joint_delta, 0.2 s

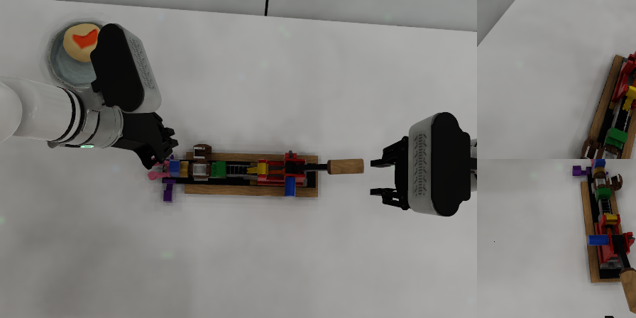R joints 81 61 -25 90 13 21 -125, 312 -160 114, 5 43 -90, 100 0 6, 30. L joints -44 -76 -38 -80 -97 44 217, 356 127 87, 13 -39 -91, -93 -37 3, 9. Camera 159 19 910, 21 1 -98, 5 -100 0

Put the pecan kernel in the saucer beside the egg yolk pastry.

R520461476583490410495501 L505512497484539489420498
